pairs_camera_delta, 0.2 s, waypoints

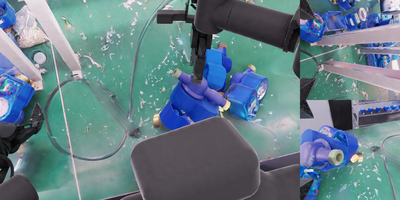R 128 -62 1084, -8 86 51, 6 -51 86, 108. L -338 3 955, 2 -63 77, 100 2 -1, 108. Camera 1176, 0 -24 -97

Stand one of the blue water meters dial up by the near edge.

R: position x=+0 y=+5 z=+3 rotation rx=+0.1 ry=+0.3 rz=-0.3
